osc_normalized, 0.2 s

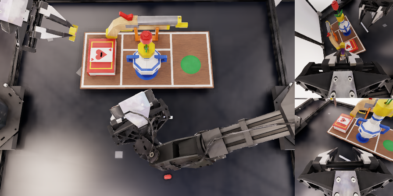R 29 50 73, 71 38 -60, 47 -88 0, 58. L 196 201 170, 0 -77 -64, -89 29 -36, 14. Camera -131 -2 693, 27 1 -96, 0 -100 -1

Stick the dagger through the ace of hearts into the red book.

[-0.002, 0.001, -0.002, -0.002, -0.006, -0.006, -0.94, -0.029, -0.110, 0.046, -0.194, 0.229, 0.137, 0.98]
